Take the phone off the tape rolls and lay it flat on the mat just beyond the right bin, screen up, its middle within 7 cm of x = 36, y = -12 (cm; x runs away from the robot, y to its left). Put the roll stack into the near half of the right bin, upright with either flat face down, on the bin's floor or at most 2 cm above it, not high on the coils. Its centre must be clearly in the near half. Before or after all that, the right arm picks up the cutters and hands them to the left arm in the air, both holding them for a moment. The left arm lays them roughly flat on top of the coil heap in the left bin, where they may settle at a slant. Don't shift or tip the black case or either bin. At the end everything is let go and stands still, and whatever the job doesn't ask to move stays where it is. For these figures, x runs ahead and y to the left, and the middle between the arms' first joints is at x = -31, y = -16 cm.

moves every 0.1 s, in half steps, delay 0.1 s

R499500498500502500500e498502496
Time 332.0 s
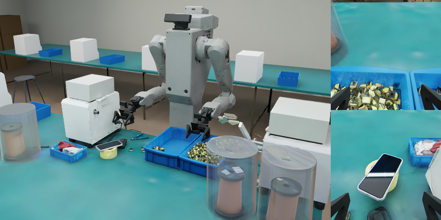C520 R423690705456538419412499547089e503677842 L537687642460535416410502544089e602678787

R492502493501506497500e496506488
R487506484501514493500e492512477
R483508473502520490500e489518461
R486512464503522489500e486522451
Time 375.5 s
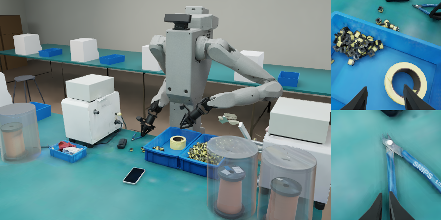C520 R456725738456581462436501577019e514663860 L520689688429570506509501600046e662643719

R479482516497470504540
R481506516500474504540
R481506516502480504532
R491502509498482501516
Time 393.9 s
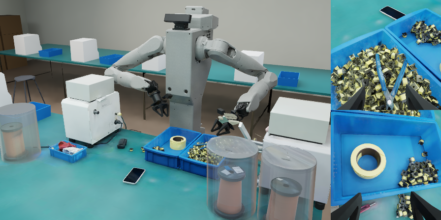C520 R497680711541573445443474422059e401643821 L567685657422550462456500590051e668640767

hold
hold
hold
hold
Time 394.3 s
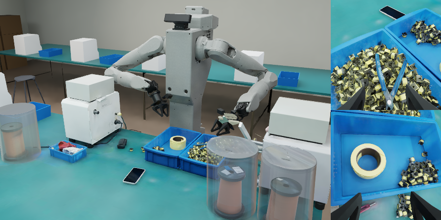C520 R497680711541573445443474422059e401643821 L567685657422550462456500590051e668640767

hold
hold
hold
hold
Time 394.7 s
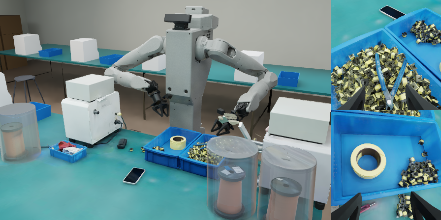C520 R497680711541573445443474422059e401643821 L567685657422550462456500590051e668640767

hold
hold
hold
hold
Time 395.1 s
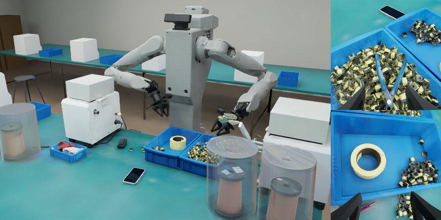C520 R497680711541573445443474422059e401643821 L567685657422550462456500590051e668640767

done
